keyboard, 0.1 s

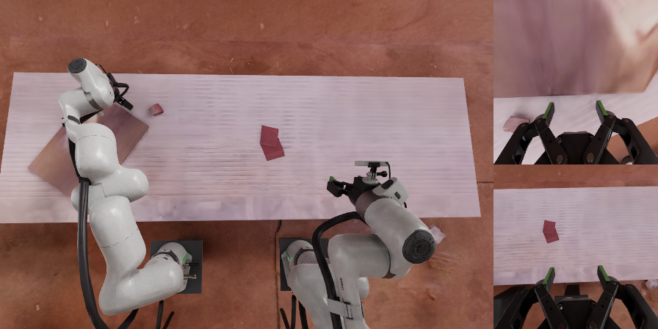R 365 751 52, 1 89 46, 100 -2 2, 91. L -565 1119 450, 0 100 -1, -84 0 55, 91. Camera 1132, 5 99 13, 100 -5 0

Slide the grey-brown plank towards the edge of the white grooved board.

L> f3
